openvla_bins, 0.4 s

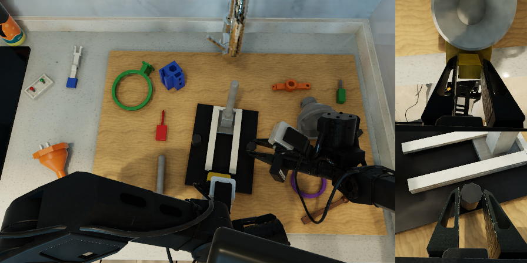R 129 38 691, -78 -17 61, 43 -84 32, 21. L 30 193 603, 2 9 100, 99 15 -3, 20. Camera 706, 0 -36 -93

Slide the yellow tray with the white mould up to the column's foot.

128 128 128 128 128 128 20 129 129 134 128 128 128 17
